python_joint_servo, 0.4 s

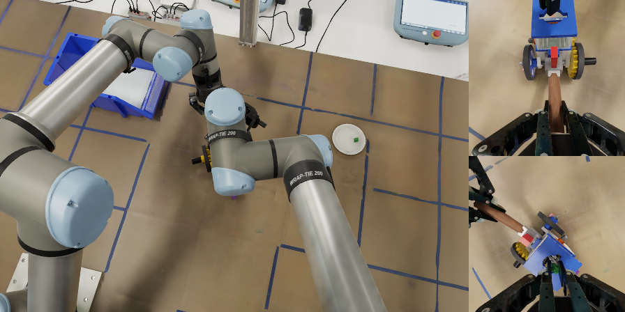R joints 110 -72 98 -117 -90 44, 505 -49 156, 0 0 -100, -41 -91 0, 15. L joints -102 -138 -58 -94 75 146, 642 22 99, -38 -20 -90, -42 91 -3, 23. Camera 256 -122 972, 30 7 -95, 22 -98 0
right.servo_j([1.913, -1.258, 1.711, -2.034, -1.573, 0.766])
right.gripper.move(0.015)
left.servo_j([-1.786, -2.404, -1.004, -1.649, 1.301, 2.545])
left.gripper.move(0.023)

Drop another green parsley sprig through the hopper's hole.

right.servo_j([1.915, -1.260, 1.715, -2.035, -1.573, 0.769])
right.gripper.move(0.000)
left.gripper.move(0.000)
